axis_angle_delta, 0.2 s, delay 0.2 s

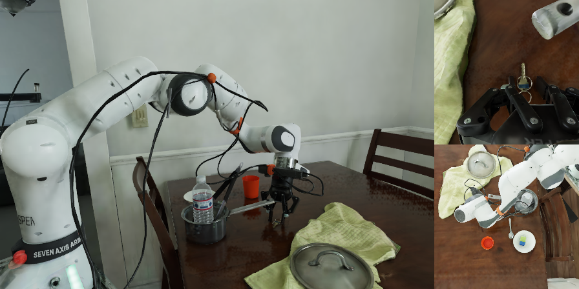R 616 -166 13, -45 -12 -88, -25 97 0, 41. Camera -107 -636 478, 68 70 -21, 71 -70 -5

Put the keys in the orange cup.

position: -0.3 0.0 -0.2; rotation: -0.11 0.98 0.18 0.1; gripper: 0.1
